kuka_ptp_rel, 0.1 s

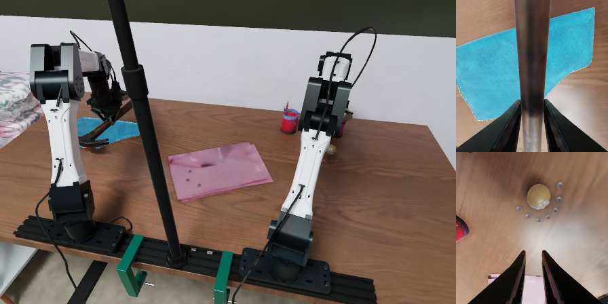R joints -10 147 144 -88 -1 48, 477 -338 99, -1 1 -100, -86 -52 0, 22. L joints 18 124 99 -54 -4 31, 435 414 84, 17 15 -97, -18 -97 -18, 28. Camera -356 -195 655, 76 16 -63, 20 -98 0

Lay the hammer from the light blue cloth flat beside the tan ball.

R: GRIP(22.2)
L: PTP_REL {A1 -2.70, A2 -4.41, A3 -6.08, A4 4.64, A5 -0.65, A6 5.24}
L: GRIP(0.0)
